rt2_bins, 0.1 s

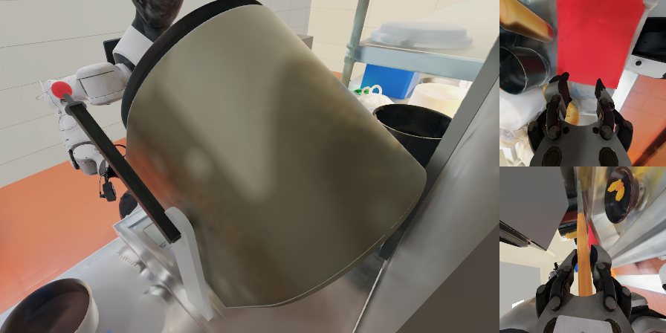R 203 -265 262, 86 45 -23, -27 0 -96, 22. L 310 327 379, 28 -37 -88, -95 -24 -20, 45. Camera 919 -544 846, -52 60 -60, 76 65 0

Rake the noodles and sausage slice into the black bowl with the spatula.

0 126 116 127 127 125 126 255 128 128 128 128 128 128 158
